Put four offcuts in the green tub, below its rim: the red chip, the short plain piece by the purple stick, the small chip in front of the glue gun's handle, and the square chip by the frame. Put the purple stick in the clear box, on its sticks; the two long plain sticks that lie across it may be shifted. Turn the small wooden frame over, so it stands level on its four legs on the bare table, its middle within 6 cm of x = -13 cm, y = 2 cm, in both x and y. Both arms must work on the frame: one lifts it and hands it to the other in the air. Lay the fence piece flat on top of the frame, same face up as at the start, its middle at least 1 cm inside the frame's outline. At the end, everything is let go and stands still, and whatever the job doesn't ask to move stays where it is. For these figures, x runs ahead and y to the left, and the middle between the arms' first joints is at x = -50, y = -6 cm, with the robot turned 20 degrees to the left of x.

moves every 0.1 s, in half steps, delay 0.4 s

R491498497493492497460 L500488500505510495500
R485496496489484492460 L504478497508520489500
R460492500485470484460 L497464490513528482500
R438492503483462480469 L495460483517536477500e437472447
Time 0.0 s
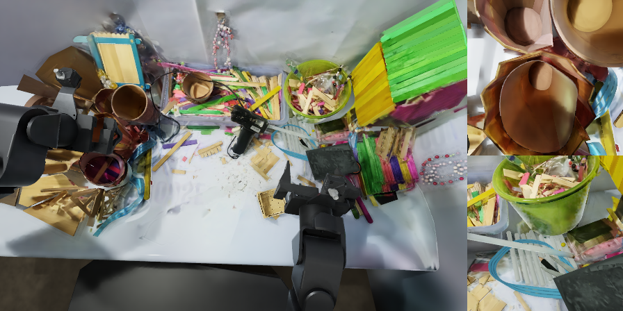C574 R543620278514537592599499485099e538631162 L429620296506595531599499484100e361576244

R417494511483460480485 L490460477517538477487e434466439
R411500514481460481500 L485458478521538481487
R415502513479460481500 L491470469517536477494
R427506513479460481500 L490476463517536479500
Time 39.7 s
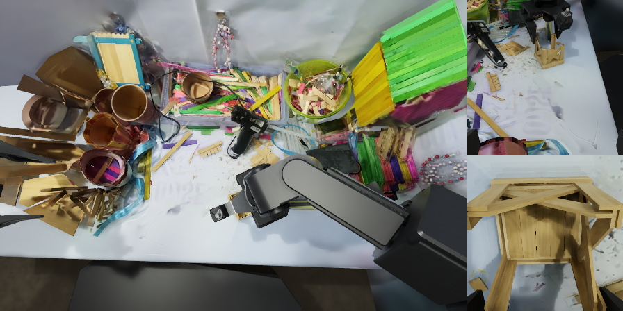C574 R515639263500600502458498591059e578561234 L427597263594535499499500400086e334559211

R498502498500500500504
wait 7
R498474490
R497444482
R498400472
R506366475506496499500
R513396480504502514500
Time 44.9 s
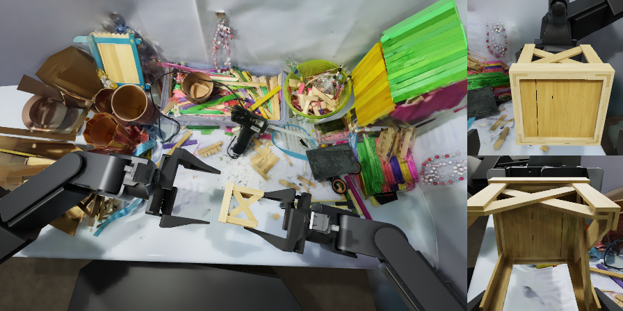C574 R508611255403500522522501597059e598580190 L497604259598503480480497402086e380602239

L509494493
L509494493
L509494493502500498471
L509494493502502498471
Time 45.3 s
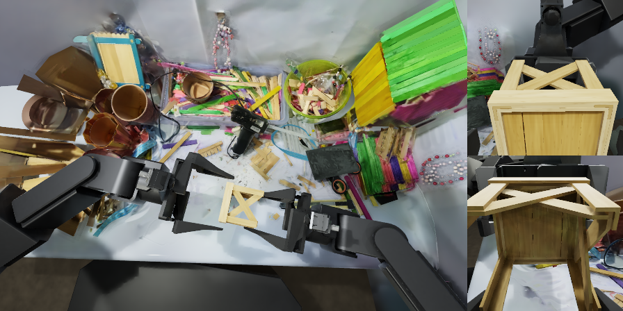C574 R508611255403500522522501597059e598580190 L500603258598503479479498402086e384604240

L505498493502502498484
R497500496 L504498497500500500495
R497500496 L504498497500500500495
R497500496 L503496495500500498495
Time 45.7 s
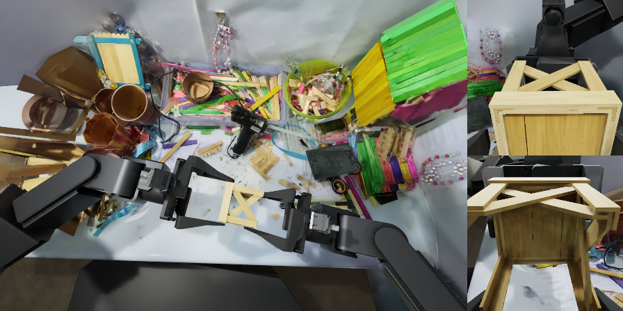C574 R509611256403500523523501597059e598580190 L501603257598503479479498402062e384604240

L503496495500500498505
L502496498
L504496497
L504496497
L504496497
L502496498
L504496497
L504496497
R499500496500500500519 L502496498
R499500496500500500519 L502496498
R499500496500500500512
R499500496 L496502501
L496504503
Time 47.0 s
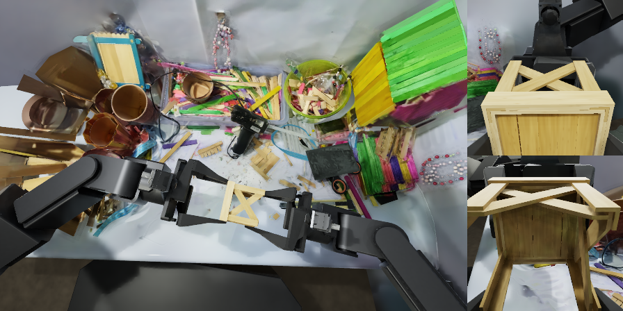C574 R509611256403500523523501597065e598580190 L501603257598503479479498402062e384604240

L496502503
L496502503
R529502492
R558502485
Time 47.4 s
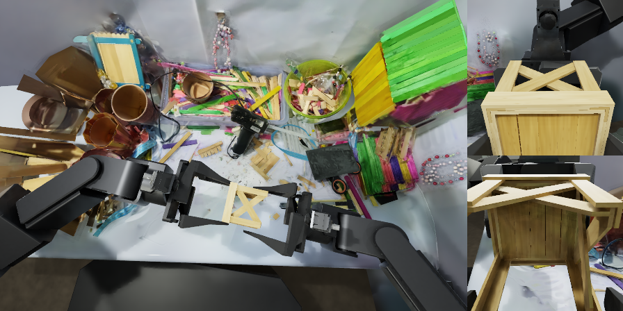C574 R508611255403500523523501597076e598580190 L502602257598503478478499402062e385604240

R583514487493504481500 L498504500500498512500
R594526494490508461500 L496506503499494522500
R582522496489506453500 L492504503499490533500
R565512500491504451500 L494506501500490542500
R554510494491500451500 L497508494501492544500
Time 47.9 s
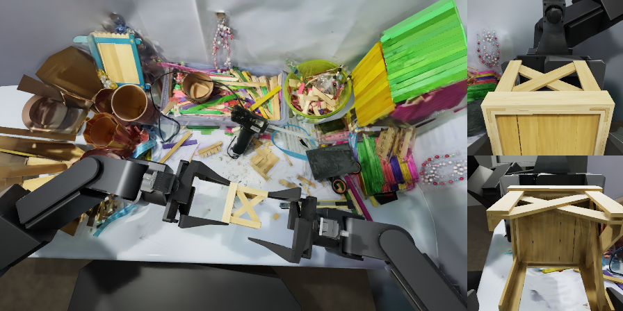C574 R514611252402503520520501598076e600576188 L502604257598507479479497402062e384603241

R551510486489498451500 L497512494499492545500
R533504493494500473500 L493524497501492544500
R514494498501500494500 L494530499500492542500
R505500495 L496538501498492543500
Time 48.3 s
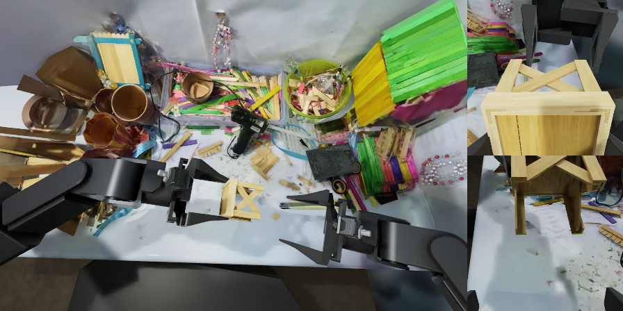C574 R526615251409535521523501597076e605567184 L501607259594532488491491401062e383600243

R506500497 L500540502498492543500
R506500497 L504536501498492543500
R508500497 L503534504499492545500
R508500499 L503532506499492545500
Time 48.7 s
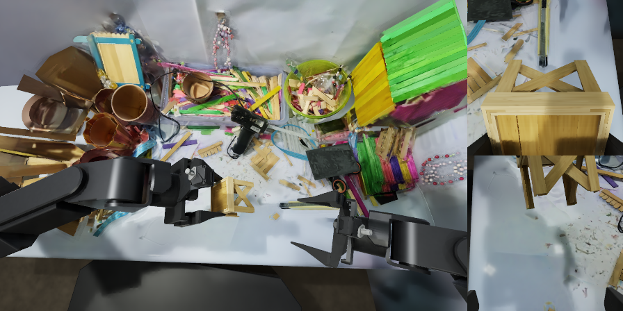C574 R531616250415550519522501598076e606561184 L497617261574567496507487401062e386596248

R506500499 L503532508499490545500
L502534510499488547500e566450551
L503534508497488547500e571438556
L498530512502492550500
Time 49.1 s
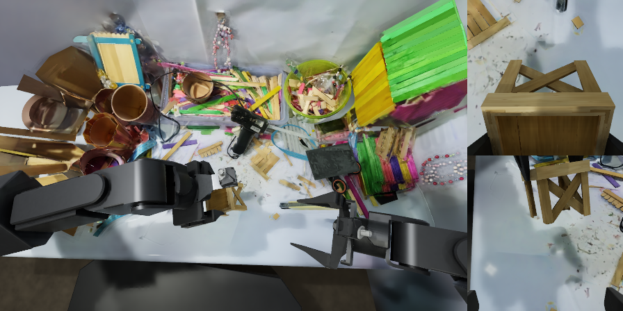C574 R531616250415550519522501598076e606561183 L495625262548588499518489402062e395593254

L501532508499490549500
L503538508499492531500e564440535
L501534518504498516500e536454523
L490526516503498510500
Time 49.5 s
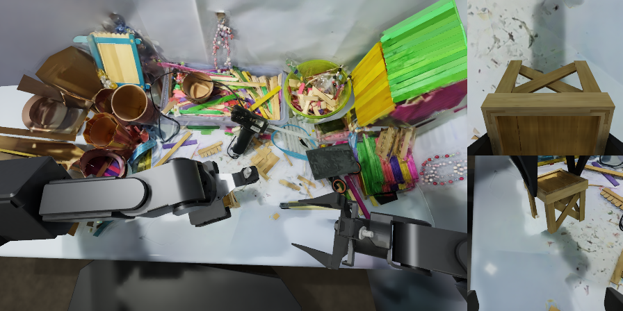C574 R532616250416550519522501597076e606561183 L494631263515599501530496405062e407585262

L495514507
L498504502
L498504502
L498504502
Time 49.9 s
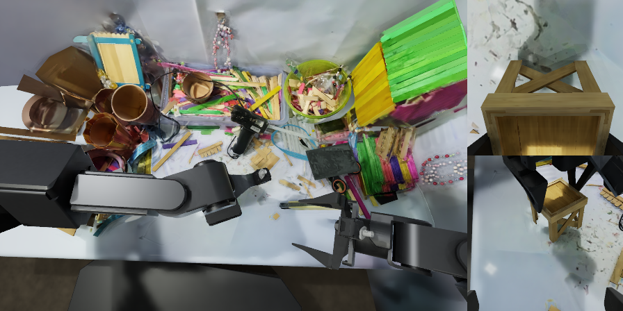C574 R532616250416550519522501597076e606561183 L494636264502600501533500406062e416577267

L498504502
L498504502
L498504502
L498504502
L498504502
L498504500
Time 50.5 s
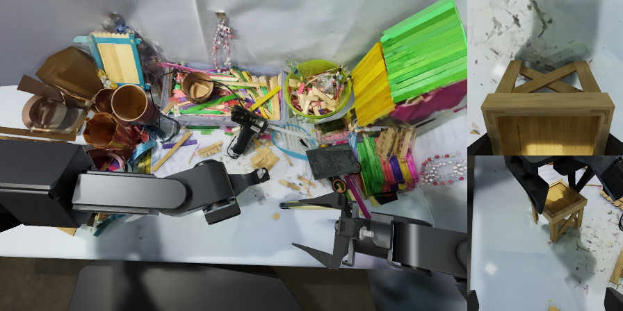C574 R532616250416550519522501597076e606561183 L494637264501600501534501406062e416577267

L496504501
R500500500501494492460 L496504501500500500520
R502500500504486483460 L498502500500500500520
R497502505510476474472 L500472500500500500513e507456517
R489510506511468468493 L500444500e506432525
R475514508511464468500 L489404524508502499460
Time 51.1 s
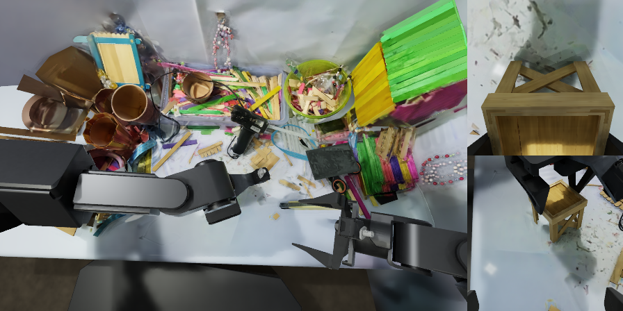C574 R532617249417552517521501598062e606560184 L494638264500600501534501406069e417576267

R467520511512462470500 L478392517501498496460
R467528509510462470500 L449434540503478493463e441436511
R467534511511464468500 L428474559505462493483e428448505
R463538510511464468500 L407514565504466501500
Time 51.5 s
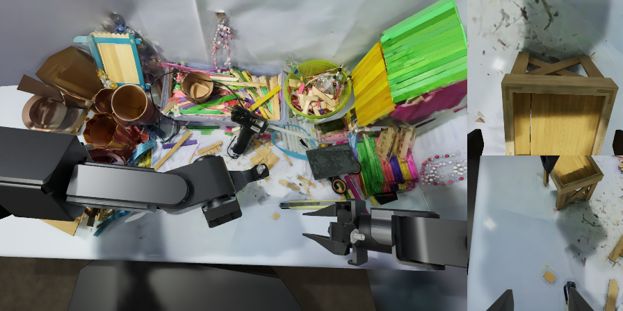C574 R535619250431572507501491600034e605559189 L493630265497600500535500406067e415568270

R460540506509462468500 L407536557500472500500
R463538508509462468500 L411552554498472500500e437496487
R465534509509464468500 L411558556496472501500e445494486
R469528507509462466500e459494575 L410558562503470506500
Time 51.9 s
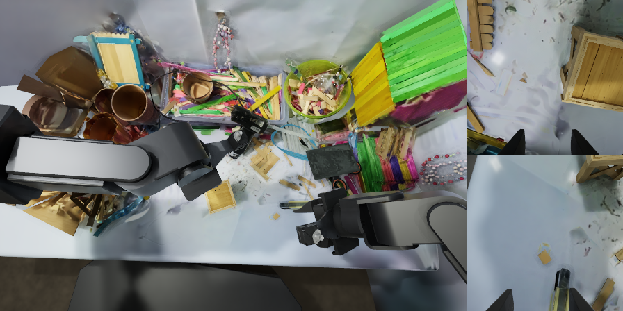C574 R534627251452588498473487595034e601562200 L480622276501600502554501416029e405559271

R470526505509462466500e455484578 L421556563502464502500
R474524504511462466500 L454558527498480500500
R476526500509462468500 L483552505496492501500
R473534496502476484500 L502530500
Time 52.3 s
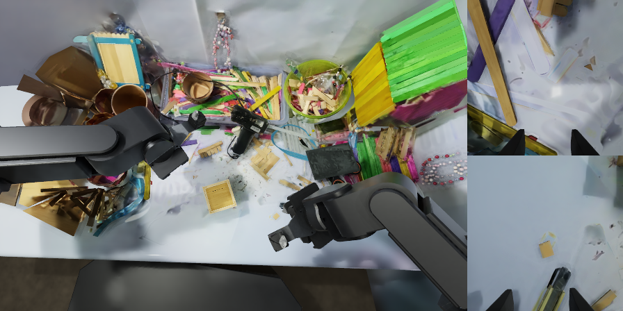C574 R532635252478598495448493585034e594564212 L463633287501600502569501428029e394559268

R474538500500490498500e475498532 L508524499e512506502
R486536498e483492523 L507516495e510502502
R495528497 L503508495
R489514508 L506502499
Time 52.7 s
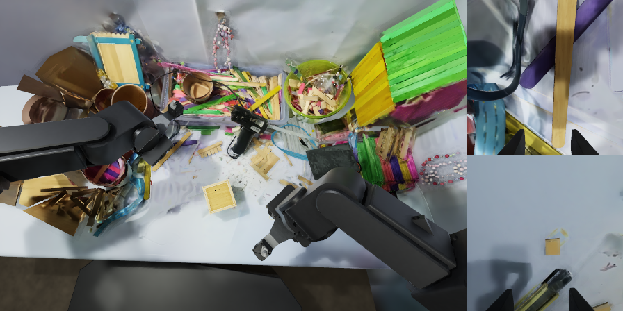C574 R530639253501600500430501571034e588563223 L456643292499600500577501436029e390563267

R486512504 L508500499
R486512504e487494518 L508498499
R486510504e487492518 L508498499
R491502507 L508498499
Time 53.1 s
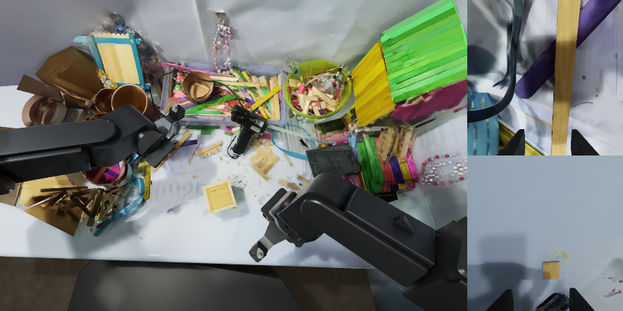C574 R530644253501600499429501571034e586562225 L456645291499600500577501436029e391564267

R489500510 L508498499
R489504506 L508498499
R489504506 L504498499
R490504503
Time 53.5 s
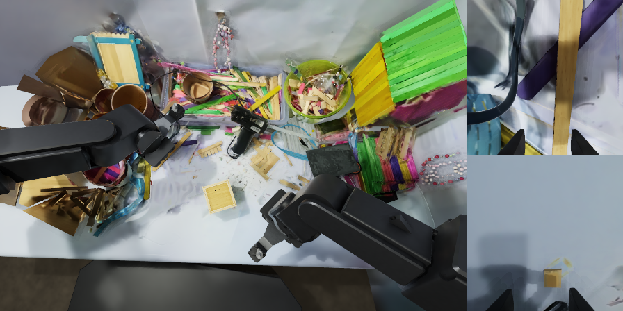C574 R530645252501600499429501571034e586561226 L456645291499600500577501436029e392564267

R494502501
hold
hold
hold
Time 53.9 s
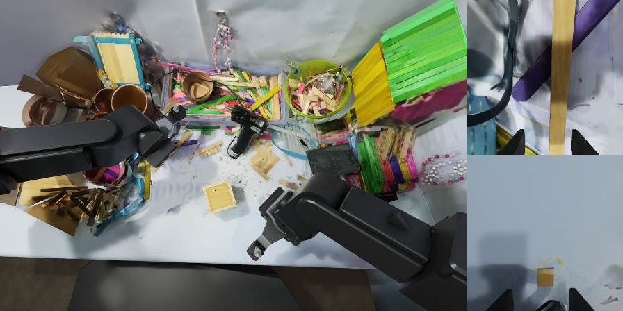C574 R529645253500600499429501570034e585561227 L457645291499600500576500435029e392564267

L503504495502502500500
L505508491500504500500
R500510500 L504512489
R502520500500502500500 L504516489
R501524496e495500507 L500522490
R502526490e495500507 L499524492
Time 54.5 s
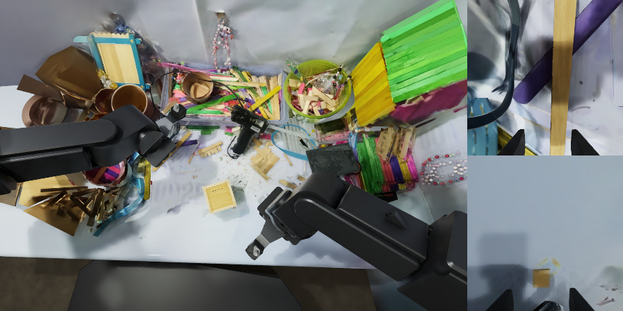C574 R528646253501600499429501570034e585561227 L457645292500600501576501435029e392564267

R503518493 L495526497
R501510506 L496524499
R500510502 L495518497
R502508500 L495516497
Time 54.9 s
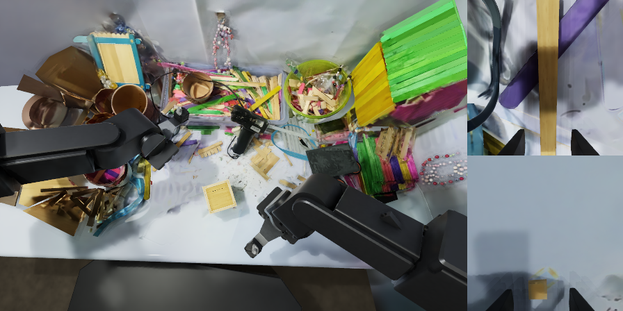C574 R528649253500600499430501571034e584562228 L458647290501600501575500434029e393565267

R502508500500502500495 L495512497500502502495
R502508500500502500495 L495510497500502502495
R502508498500502500494 L495508497498500502494
R504508497500500498494 L495508497498500502494
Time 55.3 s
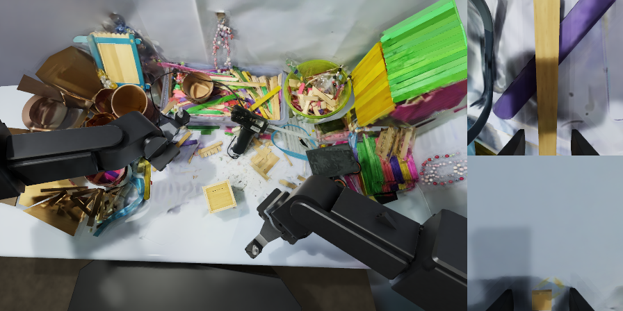C574 R528650253500600499429501571034e583562228 L458650290501600501575500434029e393566267

R503508495500500498495 L495508497500500502494
R501508496498500498494 L497506496500500500494
R501508496498500500494 L499504496498500500494
R501508496498502500494 L498504498500498500495
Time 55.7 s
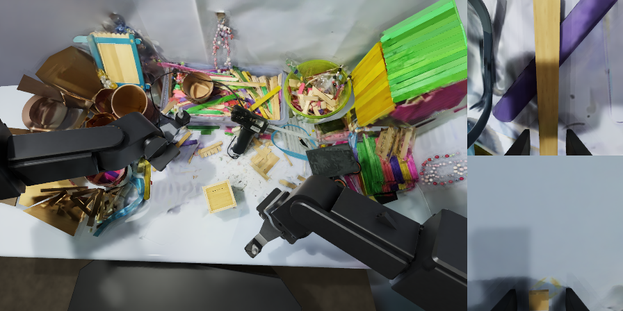C574 R528650253500600500430500571026e583562228 L458650290501600501575500433019e393567266

R505508495500502498494 L496502501500498500495
R503508495500502498495 L496502501500498500495
R503508491498502500494 L496502501500498500495
R503508491498500500494 L496502501500498500495
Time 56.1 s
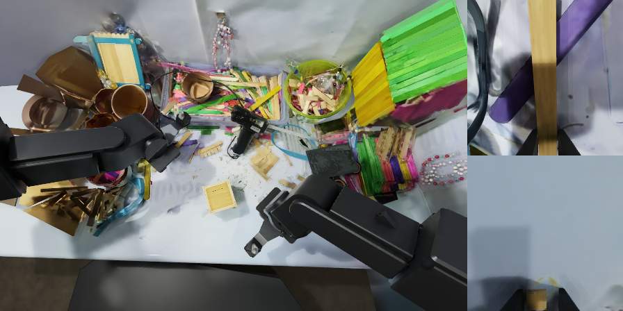C574 R528650254500600500429500571021e583562229 L458651290500600501574500433012e394567266

R503508491496500501494 L496504501500498500495
R505508491496500499495 L496502501500498500507
R503508491498502498495 L496504501
R503508491498502500495 L496502501
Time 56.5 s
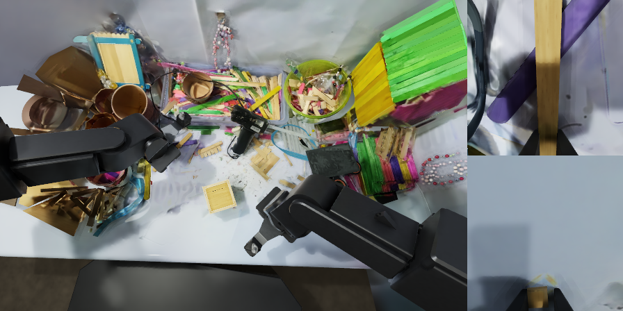C574 R528650254500600501430500571012e583562229 L458651290500600501574500433010e394567267

R503508493498500500495 L494502501
R505508491498502500495 L496504501
R503508491498502500507 L496504501
R503508491 L496502501
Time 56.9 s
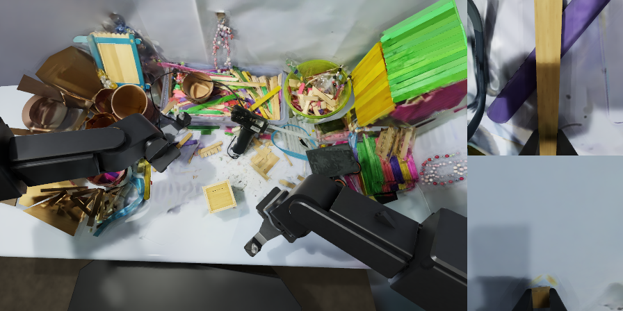C574 R528650254500600500430500571010e583562229 L458651290500600501574500433010e394567267

R503508491 L496502501
R503508491 L496502501
R503508491 L498502500
R505508491 L498502500
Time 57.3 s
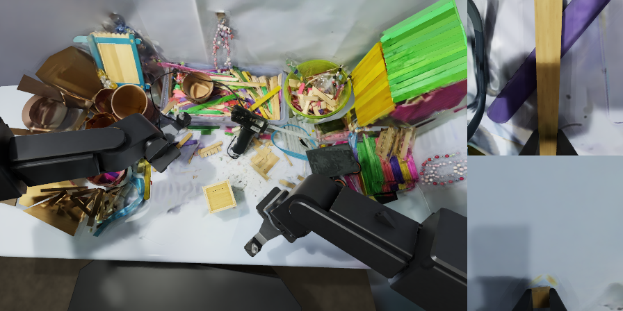C574 R528650254500600500429500571010e583562229 L458651290500600501574500433010e394567267

R503508491 L496502501
R503508491 L496504501
R506480501498504500500 L498494500
R508452513500508500500 L498486500
R518422564510518500500 L503472495500504500500
R523402612521526503500 L507460491500510500500
R537404634522534501500 L513466468502528498500
R538416630520538501500 L517478451504544497500
R536424630518536501500 L516494433500550500500
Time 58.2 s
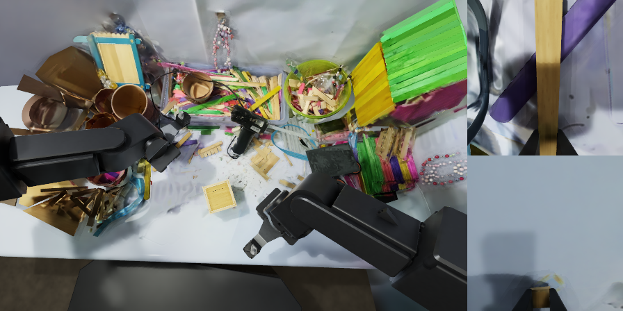C574 R528647254500600498432502573010e583560229 L458650289500600500575501433010e394567267

R526424632516530502500 L516496433500550500500
R523430638519532503500 L514502461502532498500
R527440639521536503500 L509512480502514498500
R533466639521538503500 L503508495502506500500
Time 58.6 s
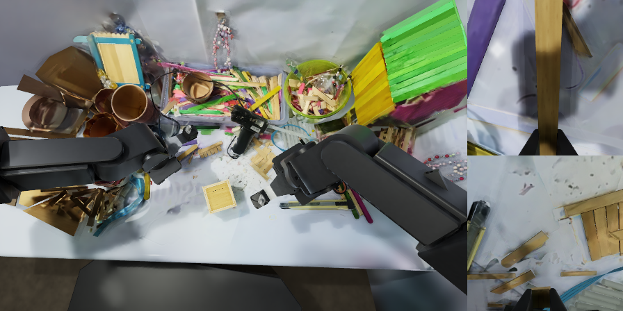C574 R535629280502599511452491587010e582549232 L461648279499600499555500416010e393565267

R534484643519538503500 L503502495
R529512611512530502500 L506498497
R527526583510522500500 L504498499
R522520537504512501500 L504498499
